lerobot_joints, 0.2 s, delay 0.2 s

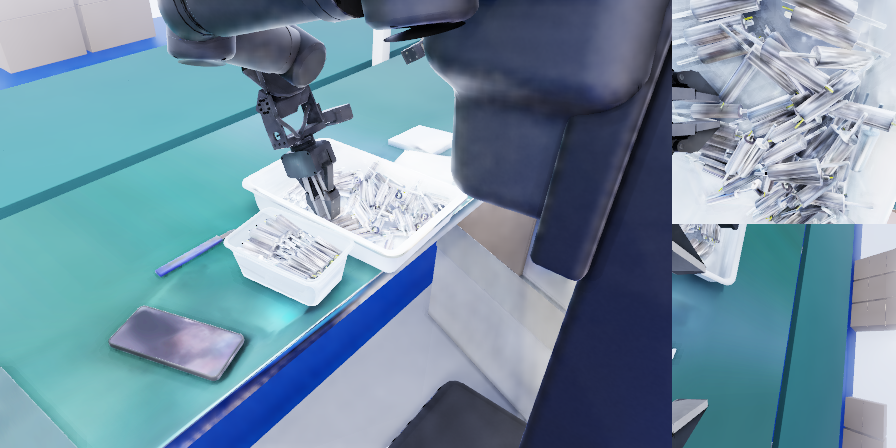R joints 22 -11 -26 -152 0 70 42, 360 -321 219, 79 23 -57, 28 -96 -1, 107. L joints -78 5 -112 -78 58 63 -43, 300 -10 23, -44 -2 -90, -90 -4 44, 19. Camera -250 588 571, 54 -61 -58, -75 -66 0
{"right_j1.pos": 22.0, "right_j2.pos": -11.4, "right_j3.pos": -26.4, "right_j4.pos": -151.8, "right_j5.pos": 0.4, "right_j6.pos": 69.8, "right_j7.pos": 41.9, "right_grip.pos": 100, "left_j1.pos": -77.6, "left_j2.pos": 5.3, "left_j3.pos": -112.2, "left_j4.pos": -78.1, "left_j5.pos": 58.0, "left_j6.pos": 63.3, "left_j7.pos": -43.1, "left_grip.pos": 18}

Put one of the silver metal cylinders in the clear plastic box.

{"right_j1.pos": 22.0, "right_j2.pos": -11.4, "right_j3.pos": -26.4, "right_j4.pos": -151.8, "right_j5.pos": 0.4, "right_j6.pos": 69.8, "right_j7.pos": 41.9, "right_grip.pos": 100, "left_j1.pos": -74.8, "left_j2.pos": 6.2, "left_j3.pos": -109.2, "left_j4.pos": -78.5, "left_j5.pos": 52.9, "left_j6.pos": 65.1, "left_j7.pos": -44.9, "left_grip.pos": 0}
